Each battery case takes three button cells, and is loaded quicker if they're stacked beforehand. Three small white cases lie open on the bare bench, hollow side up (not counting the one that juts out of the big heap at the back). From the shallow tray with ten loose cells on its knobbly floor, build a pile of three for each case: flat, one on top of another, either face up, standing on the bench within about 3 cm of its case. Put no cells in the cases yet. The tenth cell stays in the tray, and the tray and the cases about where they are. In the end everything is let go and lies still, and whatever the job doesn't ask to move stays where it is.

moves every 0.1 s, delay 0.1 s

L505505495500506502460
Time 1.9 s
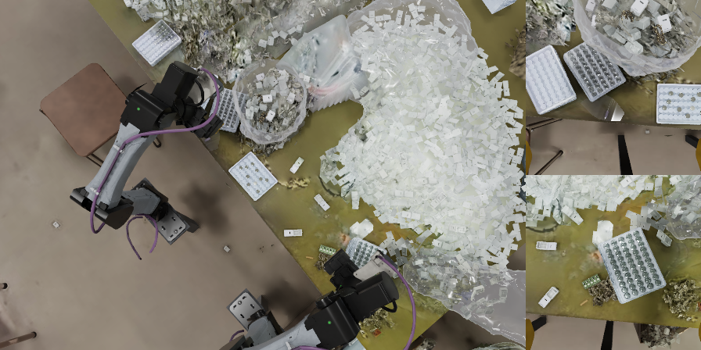C580 R558763243536586537571501429093 L464766341532589534571501429093

L510510490501513504460
L517518481502520507460
L523522476503524508471
L518515482504519505480
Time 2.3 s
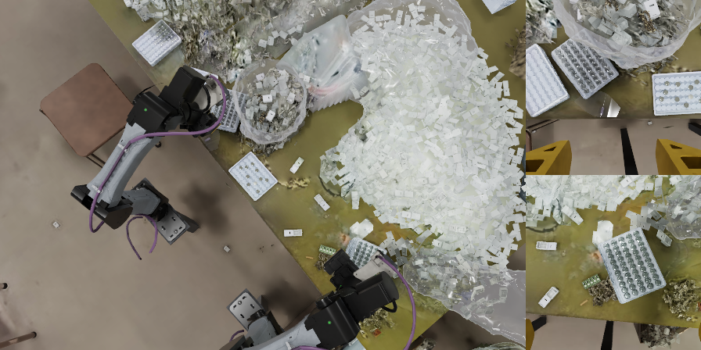C580 R558763243536586537571501429093 L468772335531592526559503419031

L517514484505518504494
L517515485507519504500
L515513485506517503500
L515515485506518503500
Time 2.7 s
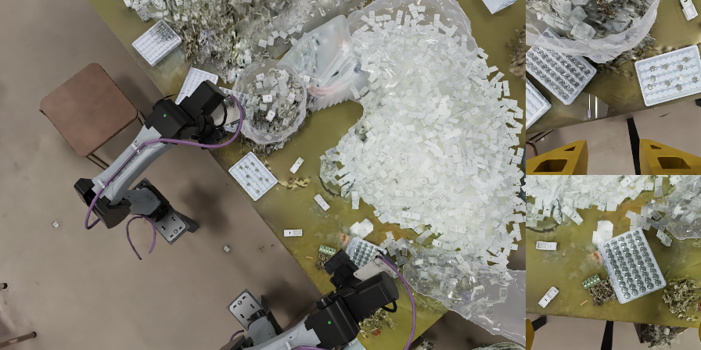C580 R558763243536586537571501429093 L474781329529594519541506409026

L516516485507519503500
L514513487507517503500
L515516486506518503500
L516519488506519503500
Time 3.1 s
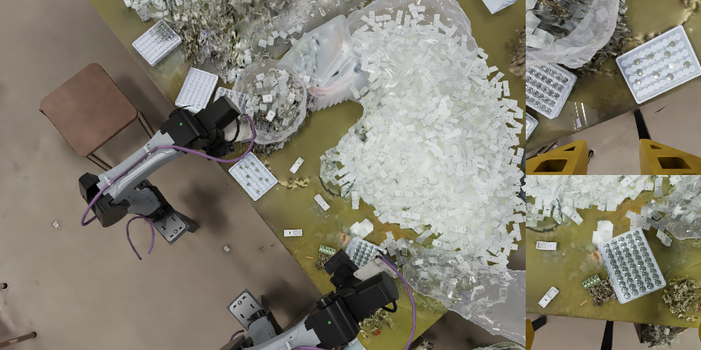C580 R558763243536586537571501429093 L479787324528595516525509404026

L514518489505516503500
L515523489505518504500
L517527490505520505500
L514526492504517505500
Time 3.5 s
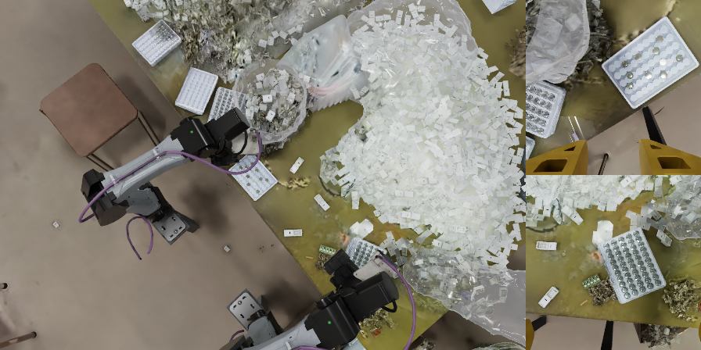C580 R558763243536586537571501429093 L482794319527595514509512401026

L514529492504519505500
L514531492505520505500
L512526493504518504500
L512530493504520505500
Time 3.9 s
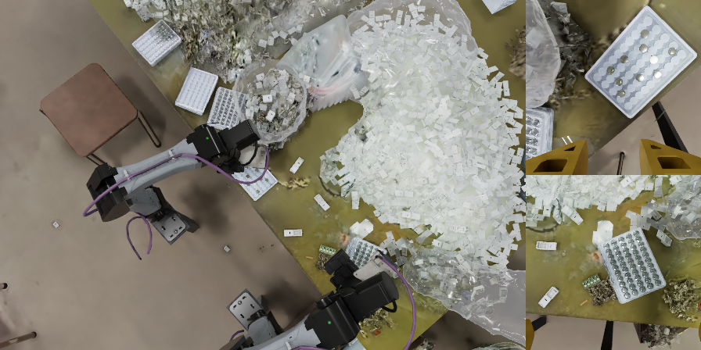C580 R558763243536586537571501429093 L486805315522597510487512402026

L512532494504521505500
L510528494504518505500
L509533494503520506500
L509531496504520505500
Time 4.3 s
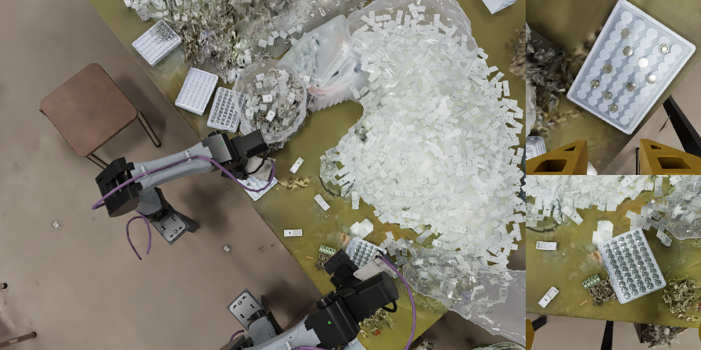C580 R558763243536586537571501429093 L489815312518598507470513405026

L507530497503519505500
L505528497503518505500
L504523499503516504500
L503520499503515504500
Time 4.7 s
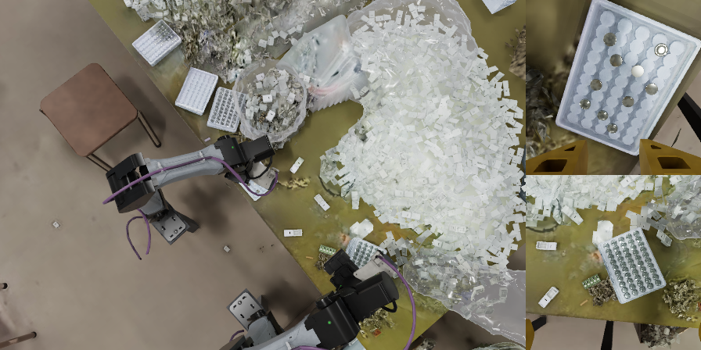C580 R558763243536586537571501429093 L490824312515599506455512412026

L502517498502514504500
L501515498502512504500
L499511498502509503500
L498510498502509504500
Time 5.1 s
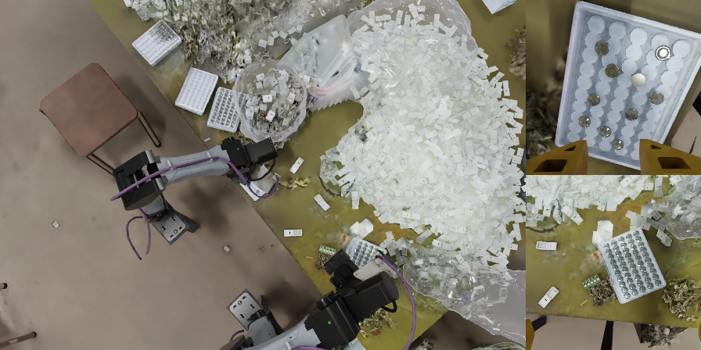C580 R558763243536586537571501429093 L491828312514599506446512417026

L497510498501510505500
L497512498501512506500
L497512498501513506500
L498509498501511505500
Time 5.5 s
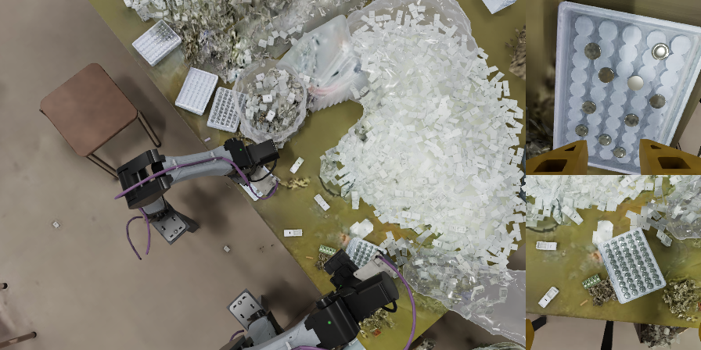C580 R558763243536586537571501429093 L491831311511599505439511422026

L498505498501508503500
L498503498501505503500
L498502498501503503500
L497502498501503503500
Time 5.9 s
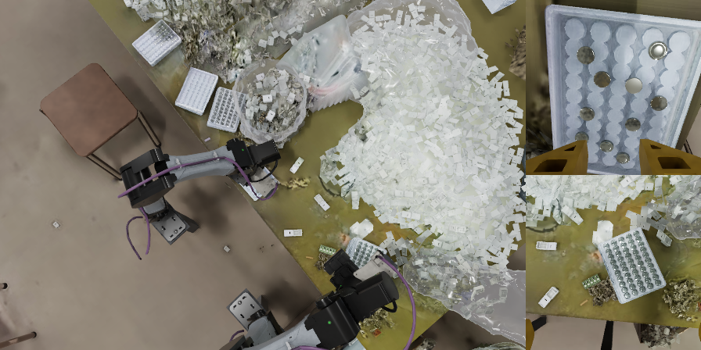C580 R558763243536586537571501429093 L491832311511599505435511425026

L497502498500502503500
L497501499
L498501499
hold
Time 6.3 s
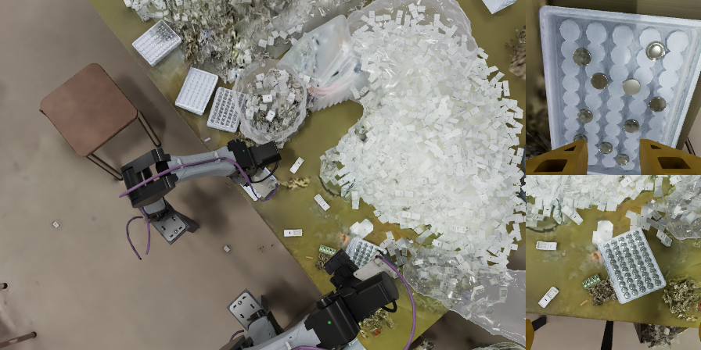C580 R558763243536586537571501429093 L491832311510599505434510426026

hold
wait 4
L497503499499500502500
L496507498499500503500
L496510497499500504500
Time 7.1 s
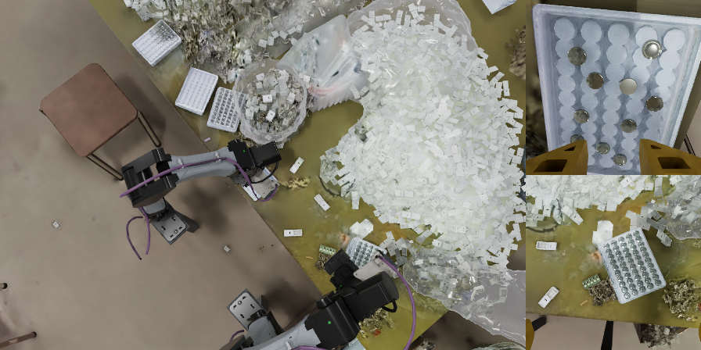C580 R558763243536586537571501429093 L490833311508600505433509426026

L496511497498500504500
L496508498499500503500
L496508499499500503500
L496507499499500503500
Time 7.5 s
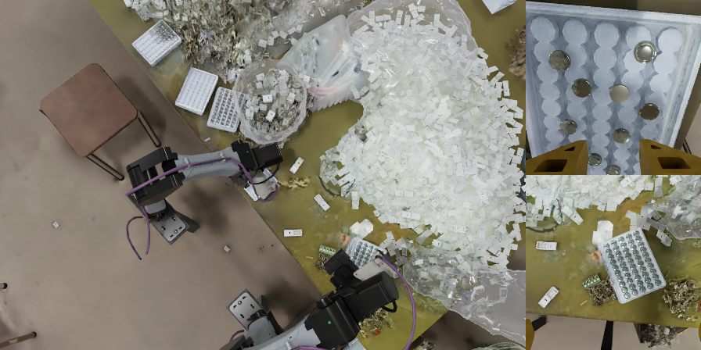C580 R558763243536586537571501429093 L490836310504600504433506426026

L497507499
L496506499499500503500
L497506499
L497506499499500502500
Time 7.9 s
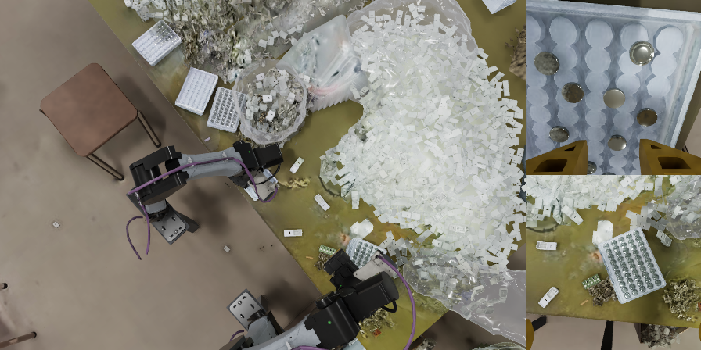C580 R558763243536586537571501429093 L489838310502600503433503426026

L497506499499500502500
L497504499
L498503500
L498502500
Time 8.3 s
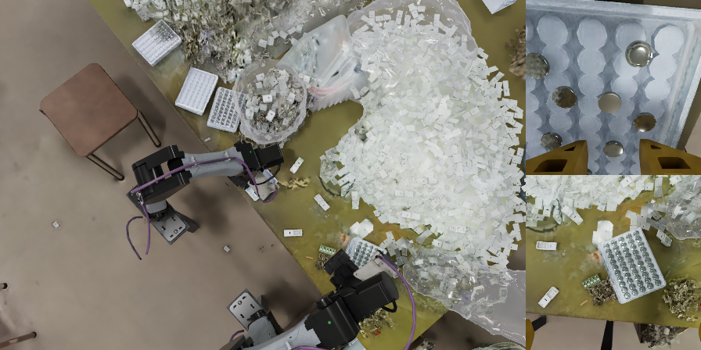C580 R558763243536586537571501429093 L488839310500600502432501426026

L498501500
L498501500
L498501500
L498501500
L498501500
L498501500
L498501500
L498501499
L499501499
L499501499
L498501500500499501495
L499501499500499501495
L499501499500499501492
L499501500500499501492
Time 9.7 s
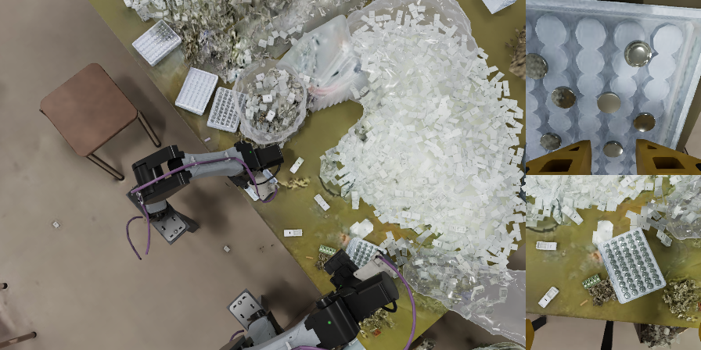C580 R558763243536586537571501429093 L488839310500600502432501427019

L499501500500499501492
L499501500500499501493
L499501500500499500494
L499501500500499500495
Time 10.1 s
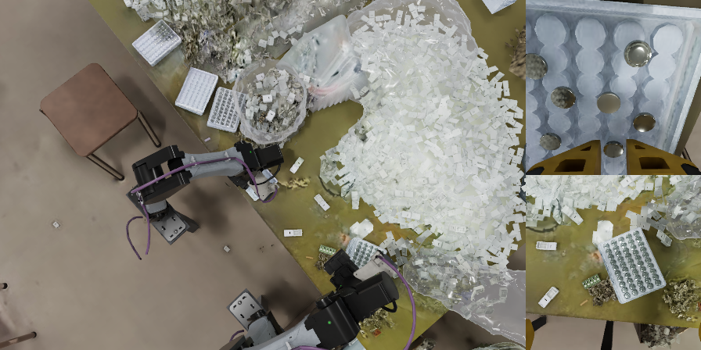C580 R558763243536586537571501429093 L488839310500600502432501427010

L499501500500500500495
L499501500500500500495
L499501500500500500506
L502493501501499497500
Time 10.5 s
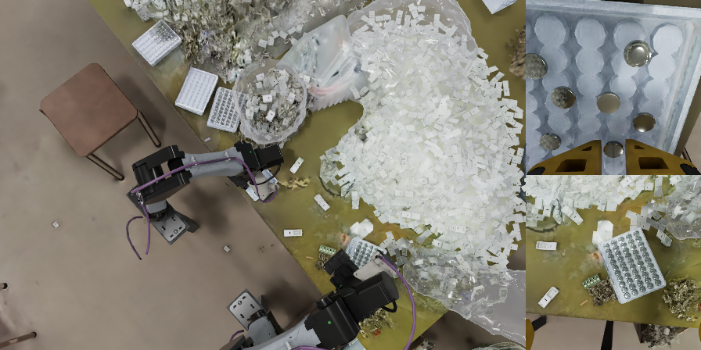C580 R558763243536586537571501429093 L488839310500600502432501427009

L505485502502500494500
L505477502503500492500
L506469502504500490500
L512465500503493490500
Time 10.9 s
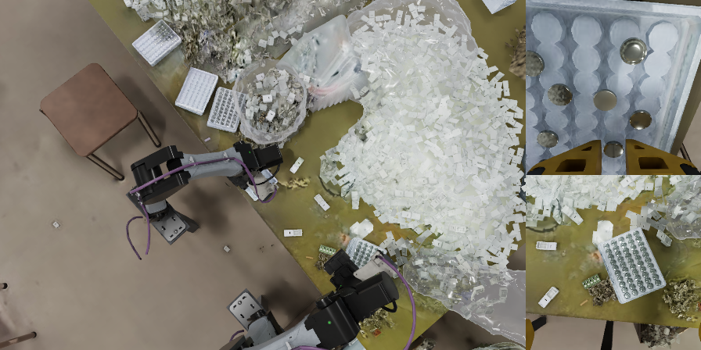C580 R558763243536586537571501429093 L488837310502600503432503426009

L517465498502486493500
L528469492500480495500
L542470488500477495500
L537478489499480496500
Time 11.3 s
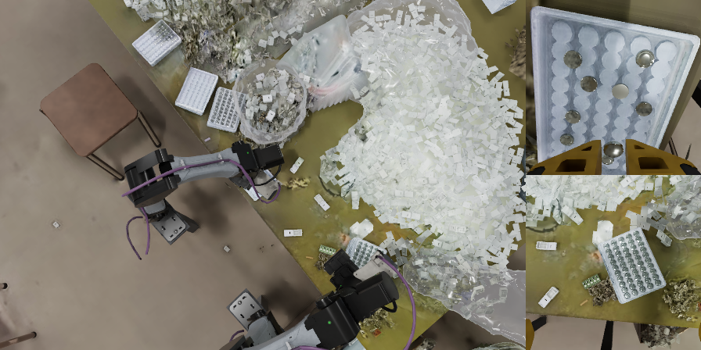C580 R558763243536586537571501429093 L495829308507600505444508418009

L535486488498479498500
L535489486498477499500
L534488488499480498500
L539488486499479497500
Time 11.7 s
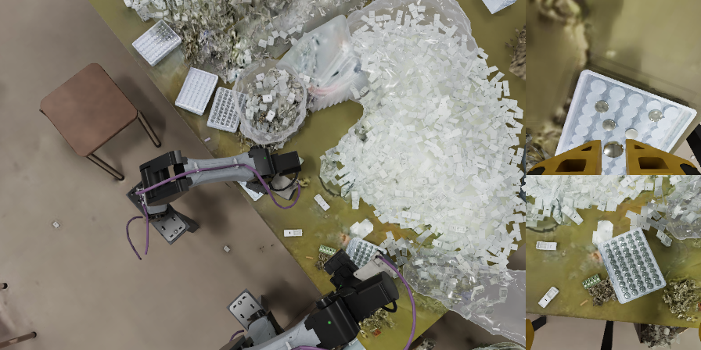C580 R558763243536586537571501429093 L505828304505600504460506408009

L539489486499477498500
L536490489499480498500
L538492487499479497500
L538493486498477498500
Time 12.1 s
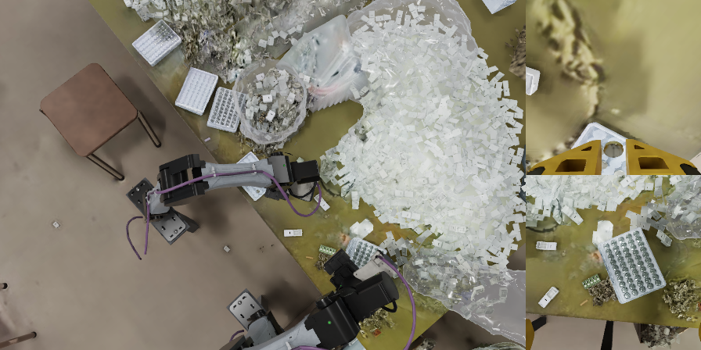C580 R558763243536586537571501429093 L515828300504600504479504402010

L535492488499480497500
L537495486499479497500
L534496485498479498500
L535497487498481498500
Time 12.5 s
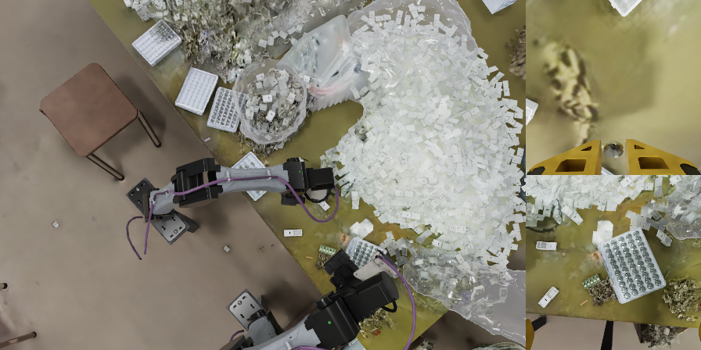C580 R558763243536586537571501429093 L526829296504600503498503400010

L530499488498481498500
L523500489498483498500
L520500490498484498500
L517498492499488497500
